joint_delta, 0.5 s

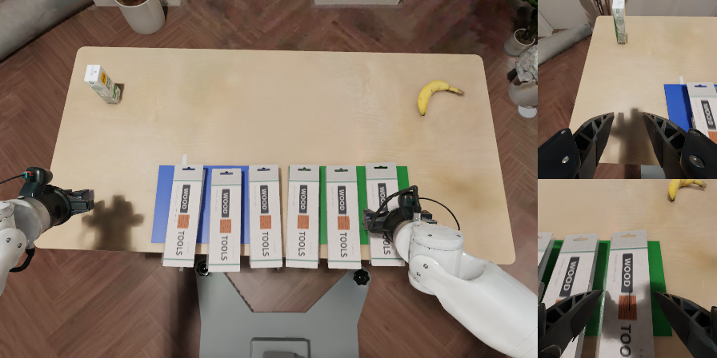R joints -30 -29 5 -106 113 27 -50, 467 -224 59, 49 2 -87, 5 -100 0, 79. L joints 10 -2 6 -96 -101 43 15, 450 470 140, 50 3 -86, 6 -100 0, 42. Camera 293 32 854, 29 3 -96, 7 -100 -1

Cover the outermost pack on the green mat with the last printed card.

R538580526471523561529501 L500500500500500500500501
